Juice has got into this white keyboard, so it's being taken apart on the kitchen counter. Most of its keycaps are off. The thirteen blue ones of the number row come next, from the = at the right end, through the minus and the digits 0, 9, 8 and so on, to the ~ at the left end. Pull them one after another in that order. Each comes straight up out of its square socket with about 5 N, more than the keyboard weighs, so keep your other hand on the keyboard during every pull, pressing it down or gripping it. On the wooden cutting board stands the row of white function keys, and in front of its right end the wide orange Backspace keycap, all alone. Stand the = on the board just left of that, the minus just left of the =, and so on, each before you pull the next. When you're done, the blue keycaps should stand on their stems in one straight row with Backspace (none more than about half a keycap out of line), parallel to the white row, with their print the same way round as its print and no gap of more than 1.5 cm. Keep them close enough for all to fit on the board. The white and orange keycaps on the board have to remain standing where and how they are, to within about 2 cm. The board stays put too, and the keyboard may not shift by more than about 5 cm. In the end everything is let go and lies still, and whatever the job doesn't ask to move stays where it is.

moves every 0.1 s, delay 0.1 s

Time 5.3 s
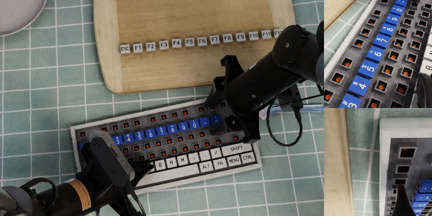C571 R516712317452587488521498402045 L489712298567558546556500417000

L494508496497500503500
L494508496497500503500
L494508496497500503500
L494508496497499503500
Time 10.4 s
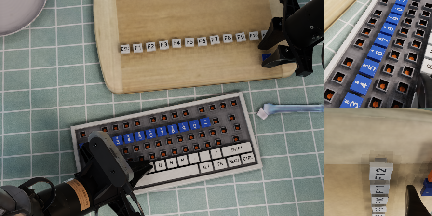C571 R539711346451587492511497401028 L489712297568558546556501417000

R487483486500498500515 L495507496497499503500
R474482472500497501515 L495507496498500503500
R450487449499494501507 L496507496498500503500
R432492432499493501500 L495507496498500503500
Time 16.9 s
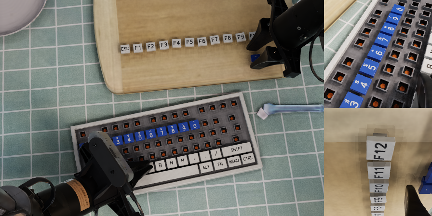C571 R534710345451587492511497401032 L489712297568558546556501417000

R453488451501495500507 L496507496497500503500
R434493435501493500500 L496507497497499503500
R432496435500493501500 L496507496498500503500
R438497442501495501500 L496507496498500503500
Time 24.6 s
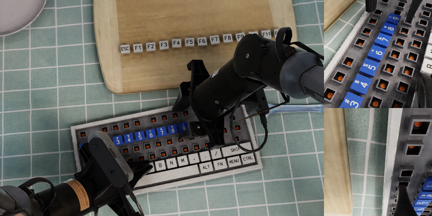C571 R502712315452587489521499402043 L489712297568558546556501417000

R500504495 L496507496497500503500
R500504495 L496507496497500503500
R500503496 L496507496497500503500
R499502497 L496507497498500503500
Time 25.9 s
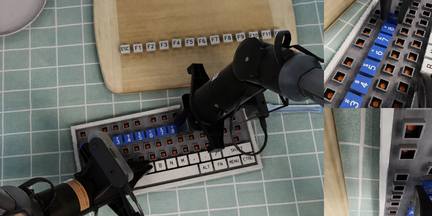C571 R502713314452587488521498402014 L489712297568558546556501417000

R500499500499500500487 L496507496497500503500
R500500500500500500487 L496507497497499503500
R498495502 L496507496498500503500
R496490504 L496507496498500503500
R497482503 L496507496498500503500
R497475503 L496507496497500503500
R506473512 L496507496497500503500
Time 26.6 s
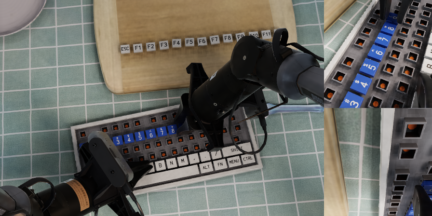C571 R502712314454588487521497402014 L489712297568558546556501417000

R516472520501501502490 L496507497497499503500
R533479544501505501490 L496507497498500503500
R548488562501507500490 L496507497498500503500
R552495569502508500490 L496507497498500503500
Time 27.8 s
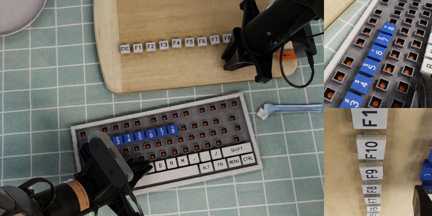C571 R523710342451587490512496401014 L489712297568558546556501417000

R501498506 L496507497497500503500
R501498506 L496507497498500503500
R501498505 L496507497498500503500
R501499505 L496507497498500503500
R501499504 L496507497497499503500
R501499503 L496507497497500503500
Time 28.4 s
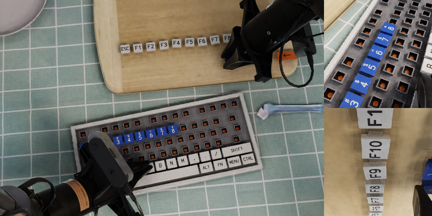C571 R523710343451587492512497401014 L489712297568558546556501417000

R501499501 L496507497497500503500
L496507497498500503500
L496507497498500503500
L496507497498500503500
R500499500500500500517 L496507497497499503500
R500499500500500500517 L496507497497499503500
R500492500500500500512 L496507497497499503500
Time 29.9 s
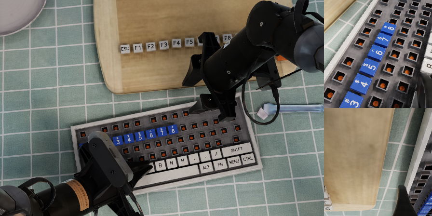C571 R504706321452587489521498402043 L489712297568558546556501417000

R481511476 L496507497498500503500
R493514490 L496507497497499503500
R498517495 L496507497497499503500
R500517495 L496507497497500503500
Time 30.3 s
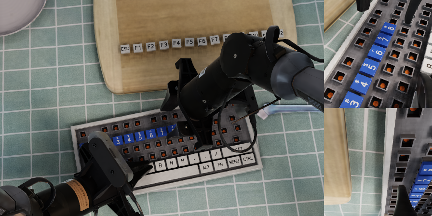C571 R497708314452587489521499402043 L489712297568558546556501417000

R501517494 L496507497498500503500
R501512493 L496507497498500503500
R500509493 L496507497498500503500
R500506494 L496507497497499503500
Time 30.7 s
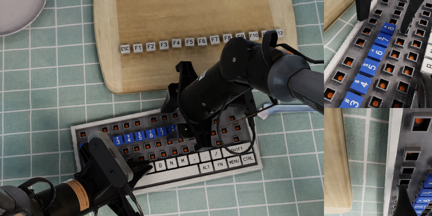C571 R497711314451587490520500402043 L489712297568558546556501417000

R501506494 L496507497497499503500
R501506494 L496507497497499503500
R501505494 L496507497498500503500
R501505495 L496507497498500503500
R500503496 L496507497498500503500
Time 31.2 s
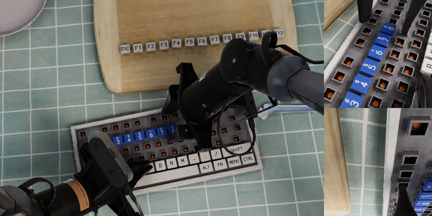C571 R498712314452587489520499402043 L489712297568558546556501417000

R500502498 L496507497497499503500
R500500499 L496507497497499503500
L496507497497499503500
L496507497498500503500
L496507497498500503500
R500500500500499500460 L496507497498500503500
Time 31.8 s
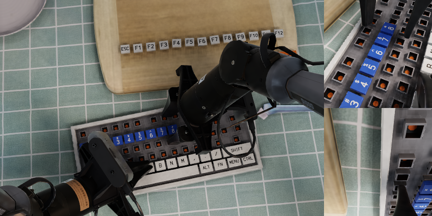C571 R498713313452587488520498402043 L489712297568558546556501417000

R500500500500499500460 L496507497497499503500
R500500500500499500472 L496507497497499503500
R500500500500500500487 L496507497497500503500
R500500500500500500487 L496507497498500503500
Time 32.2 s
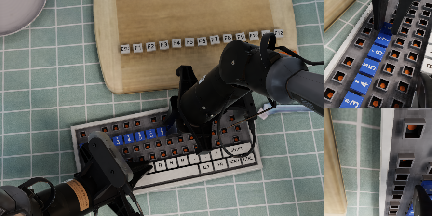C571 R498713313452587488521498402014 L489712297568558546556501417000

R500500500500499500487 L496507497498500503500
R498495501 L496507497498500503500
R496490503 L496507497497499503500
R496483503 L496507497497499503500
R497476502 L496507497497499503500
R506473512500502501490 L496507497498500503500
R515472521501502502490 L496507497498500503500
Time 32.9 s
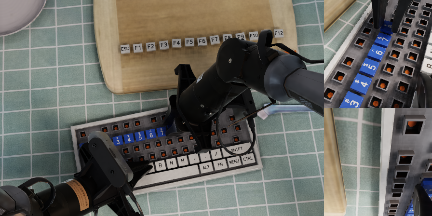C571 R498711313454588487522497402014 L489712297568558546556501417000

R532480544501505501490 L496507497498500503500
R545488563501507501490 L496507497497499503500
R549494570501507500490 L496507497497499503500
R548499566500506500490 L496507497497499503500
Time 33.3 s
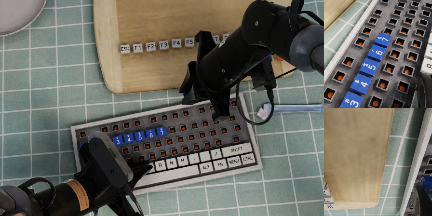C571 R507705328451587490516498401014 L489712297568558546556501417000

R534505544500504499490 L496507497498500503500
R521509525 L496507496498500503500
R510511511 L496507497498500503500
R503511504 L496507497497499503500
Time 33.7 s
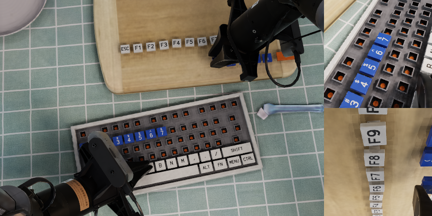C571 R517708342452587492510497401014 L489712297568558546556501417000

R501505504 L496507497497499503500
R501501505 L496507497497500503500
R501498505 L496507497498500503500
R501498505 L496507497498499503500
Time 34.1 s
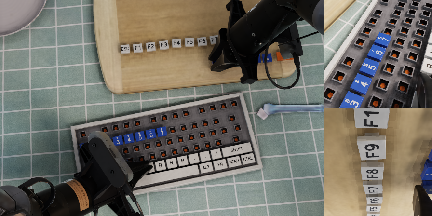C571 R517710342452587491512496401014 L489712297568558546556501417000

R501498505 L496507497498500503500
R501498505 L496507497497500503500
R501498505 L496507497497499503500
R501499504 L496507497497499503500
R500499503 L496507497498500503500
R500499502 L496507497498500503500
L496507497498500503500
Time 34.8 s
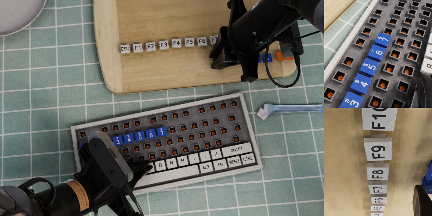C571 R518710343452587492511497401014 L489712297568558546556501417000

L496507497497499503500
L496507497497499503500
L496507497497500503500
R500500499500500500517 L496507497498500503500
R500499499500500500517 L496507497498500503500
R500493499500500500512 L496507497498500503500
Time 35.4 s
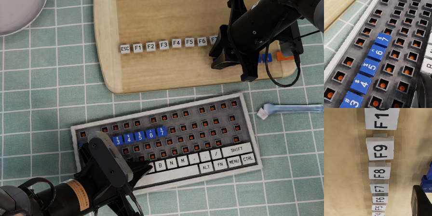C571 R518710343452587492511498401022 L489712297568558546556501417000

R500487499 L496507497497499503500
R488485486500499500515 L496507497497499503500
R477483472500497500515 L496507497498500503500
R458489446499494500507 L496507497498500503500
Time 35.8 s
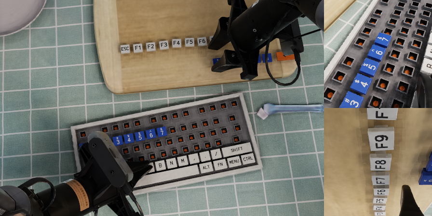C571 R516707342451587493511498401039 L489712297568558546556501417000

R442495426499492500500 L496507497498500503500
R441501425499493500500 L496507497497499503500
R446503433500495500500 L496507497497499503500
R465506456 L496507497497500503500
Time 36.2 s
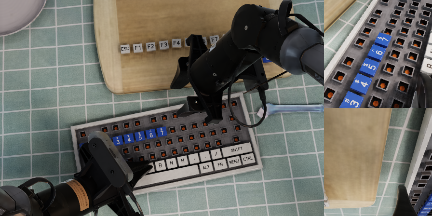C571 R499706321452587488520498402043 L489712297568558546556501417000

R482509475 L496507496498500503500
R494512490 L496507497498500503500
R499514495 L496507497498500503500
R500515495 L496507497497499503500
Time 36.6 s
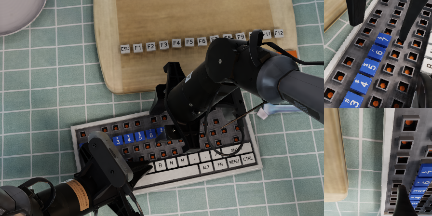C571 R493708313452587489520498402043 L489712297568558546556501417000

R501515494 L496507497497499503500
R501510494 L496507497497500503500
R501507494 L496507497498500503500
R501504494 L496507497498500503500
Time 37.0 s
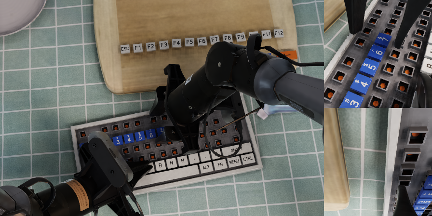C571 R493712313452587490520499402043 L489712297568558546556501417000

R501504494 L496507497498500503500
R501504494 L496507497497499503500
R501504494 L496507497497499503500
R501504495 L496507497497500503500
R501502496 L496507497498500503500
R500501498 L496507497498500503500
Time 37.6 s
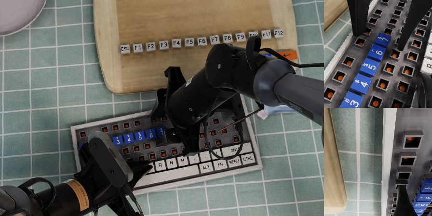C571 R493712312452587489520498402043 L489712297568558546556501417000

L496507497498500503500
L496507497497499503500
L496507497497499503500
L496507496497500503500
R500500500500499500460 L496507497498500503500
R500500500500499500460 L496507497498500503500
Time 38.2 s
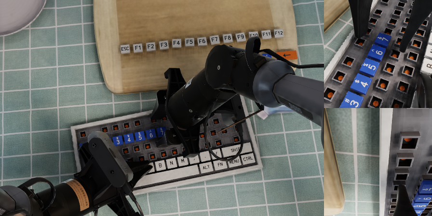C571 R493713312453587489520498402036 L489712297568558546556501417000

R500500500500499500472 L496507497498500503500
R500500500500499500487 L496507497497499503500
R500500500500499500487 L496507497497499503500
R500500500500499500487 L496507497497500503500
R498494501 L496507497498500503500
R497489503 L496507497498500503500
R497483503 L496507497498500503500
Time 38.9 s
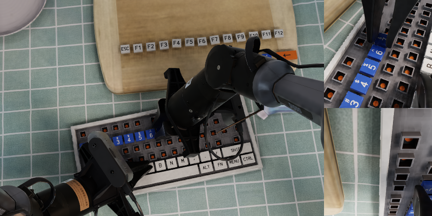C571 R493713312453587488521498402014 L489712297568558546556501417000

R497476502 L496507497497499503500
R506473512500502501490 L496507497497499503500
R514471520500503502490 L496507497497500503500
R530478544501505502490 L496507497498500503500
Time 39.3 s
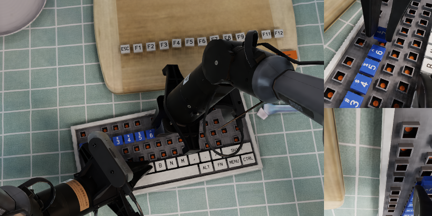C571 R493709313454588487522497402014 L489712297568558546556501417000

R543488564501507501490 L496507497498500503500
R547495571501507500490 L496507497498500503500
R546500567501507500490 L496507497497499503500
R532505545500504500490 L496507497497499503500
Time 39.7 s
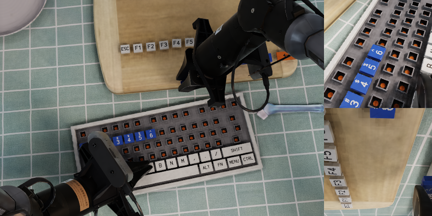C571 R505705333451587491514498401014 L489712297568558546556501417000

R520509526 L496507497497500503500
R509511511 L496507497498500503500
R504511504 L496507497498499503500
R501506502 L496507497498500503500
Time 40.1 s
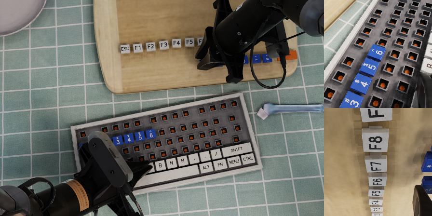C571 R512709342452587492512497401014 L489712297568558546556501417000

R501501503 L496507497497500503500
R500499504 L496507497497499503500
R501499504 L496507497497499503500
R501499504 L496507497498500503500
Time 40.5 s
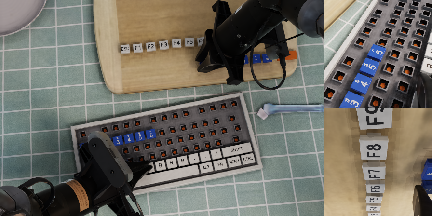C571 R512710341452587491513497401014 L489712297568558546556501417000

R501499504 L496507497498500503500
R501499504 L496507497498500503500
R501499502 L496507497497499503500
L496507497497500503500
L496507497497500503500
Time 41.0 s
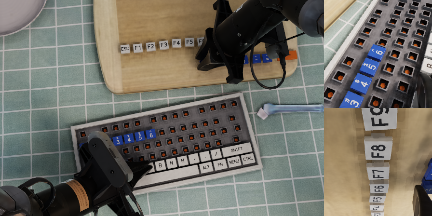C571 R512710342451587492512497401014 L489712297568558546556501417000

L496507497498500503500
L496507497498500503500
L496507497498500503500
R500499500500501500517 L496507497497499503500
R500499500500501500517 L496507497497499503500
R500493500500500500512 L496507497498500503500
R500486500 L496507497498500503500
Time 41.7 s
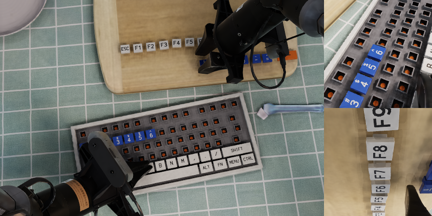C571 R512710343451587492511498401028 L489712297568558546556501417000

R489484486500499500515 L496507497498500503500
R478483472500497500515 L496507497497499503500
R459489447500494499507 L496507497497499503500
R444495428500492499500 L496507497497500503500
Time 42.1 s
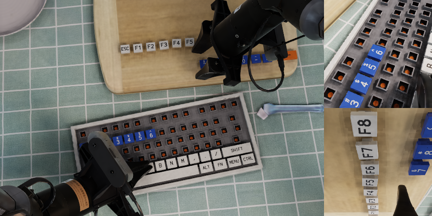C571 R509706338451587492512498401043 L489712297568558546556501417000

R442500427500492500500 L496507497498500503500
R447503435500494500500 L496507497498499503500
R465506459501497501500 L496507497498500503500
R481509478 L496507497497500503500
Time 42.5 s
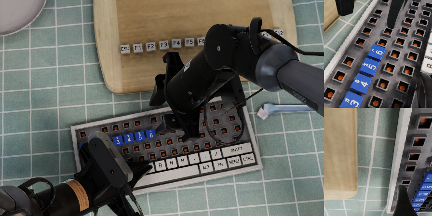C571 R491707314453587487521497402043 L489712297568558546556501417000

R492511492 L496507497497499503500
R496513497 L496507497498499503500
R498514497 L496507497498500503500
R499514497 L496507497498500503500
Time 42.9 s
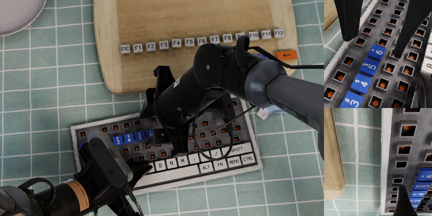C571 R489710311452587489520498402043 L489712297568558546556501417000

R499510497 L496507497497500503500
R499506497 L496507497497500503500
R499504496 L496507497498500503500
R499504496 L496507497498500503500
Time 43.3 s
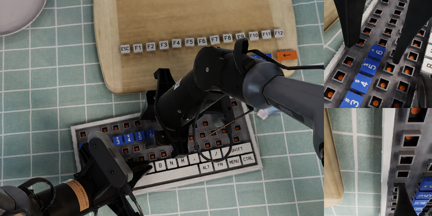C571 R489712311452587489520498402043 L489712297568558546556501417000

R499504496 L496507497498500503500
R499504497 L496507497497500503500
R499503497 L496507497497500503500
R499502497 L496507497497499503500
L496507497498500503500
L496507497498500503500
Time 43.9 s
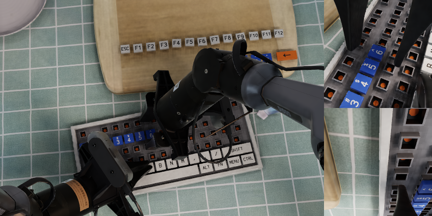C571 R489713311452587488521498402043 L489712297568558546556501417000

L496507497498500503500
L496507497497499503500
L496507497497499503500
R500500500500499500460 L496507497497500503500
R500500500500499500460 L496507497498500503500
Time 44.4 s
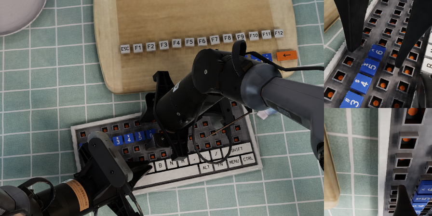C571 R488713311452587488521498402036 L489712297568558546556501417000

R500500501500500500472 L496507497498500503500
R500499500499500500487 L496507497498500503500
R500499500499500500487 L496507497497499503500
R500500500499500500487 L496507497497499503500
R498494502 L496507497497500503500
R496489504 L496507497498500503500
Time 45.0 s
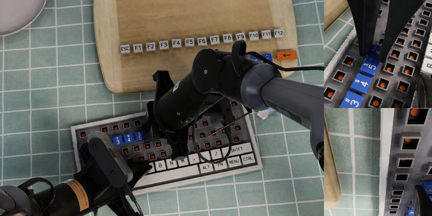C571 R488713311452587488521499402014 L489712297568558546556501417000

R496483503 L496507497498499503500
R496476503 L496507497498500503500
R505473512501501501490 L496507497497500503500
R514471521 L496507497497499503500
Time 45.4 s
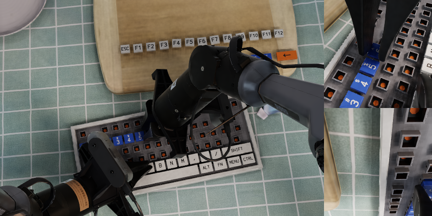C571 R488711311454588486521496402014 L489712297568558546556501417000

R529478545502504502490 L496507497497499503500
R542488565502507501490 L496507497498500503500
R545494573502507500490 L496507497498500503500
R545499569502506499490 L497507497498500503500
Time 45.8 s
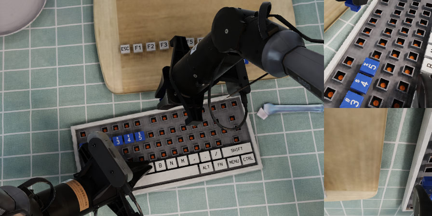C571 R496705326451587490515497401014 L489712297568558546556501417000

R532505546501503499490 L496507497497499503500
R520509527 L496507497497500503500
R509511512 L497507497497500503500
R503511505 L496507497498500503500
